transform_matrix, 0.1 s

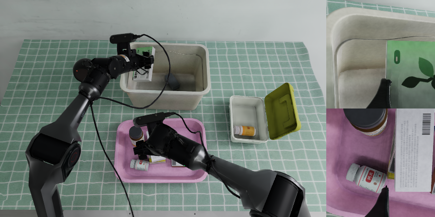R 241 17 145, 23 6 -97, 25 -97 -1, 73. L 551 72 201, 67 -39 -63, -22 -91 34, 61. Camera 5 -3 862, 46 0 -89, 0 -100 0
right matrix: 0.941 0.249 0.229 0.241 0.241 -0.968 0.065 0.017 0.238 -0.006 -0.971 0.145; gripper: 0.073
left matrix: 0.714 -0.218 0.666 0.551 0.089 -0.915 -0.395 0.072 0.695 0.341 -0.633 0.201; gripper: 0.061

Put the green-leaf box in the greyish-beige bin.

right matrix: 0.937 0.245 0.249 0.246 0.235 -0.970 0.068 0.018 0.258 -0.005 -0.966 0.150
left matrix: 0.708 -0.370 0.601 0.551 -0.143 -0.909 -0.391 0.044 0.692 0.191 -0.697 0.184; gripper: 0.056
